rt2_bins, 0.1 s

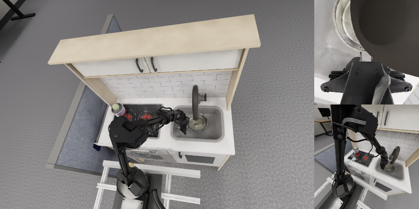R 273 -158 2, 3 -11 -99, -91 -41 2, 22. Camera 5 -251 746, 44 28 -85, 15 -96 -24

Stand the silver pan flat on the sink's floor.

0 129 128 124 128 127 127 255
